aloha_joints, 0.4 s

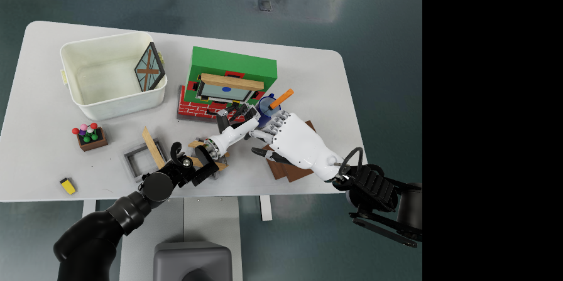R joints 66 -49 6 113 -104 -22 -6, 356 -13 263, -7 74 -66, 36 64 68, 34, tips -65 119 176, -73 174 192, -67 123 143, -86 121 132, -107 126 124. L joints -40 -1 -34 -65 -129 7 8, 512 -25 122, 91 -1 -41, 0 -100 2, 0, tips 31 124 189, 33 162 197, 40 128 150, 61 130 141, 82 136 135. Camera 195 170 748, 31 -19 -93, 0 -98 20
[-0.694, -0.009, -0.598, -1.137, -2.251, 0.129, 0.141, 0.00, 0.031, 0.124, 0.189, 0.033, 0.162, 0.197, 0.040, 0.128, 0.150, 0.061, 0.130, 0.141, 0.082, 0.136, 0.135, 1.147, -0.859, 0.103, 1.981, -1.813, -0.388, -0.098, 0.39, -0.065, 0.119, 0.176, -0.073, 0.174, 0.192, -0.067, 0.123, 0.143, -0.086, 0.121, 0.132, -0.107, 0.126, 0.124]

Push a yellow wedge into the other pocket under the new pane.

[-0.718, -0.024, -0.606, -1.094, -2.258, 0.148, 0.150, 0.00, 0.031, 0.124, 0.189, 0.033, 0.162, 0.197, 0.040, 0.128, 0.150, 0.061, 0.130, 0.141, 0.082, 0.136, 0.135, 1.147, -0.859, 0.103, 1.981, -1.813, -0.388, -0.098, 0.43, -0.065, 0.120, 0.176, -0.073, 0.173, 0.192, -0.067, 0.123, 0.143, -0.086, 0.121, 0.132, -0.107, 0.126, 0.124]
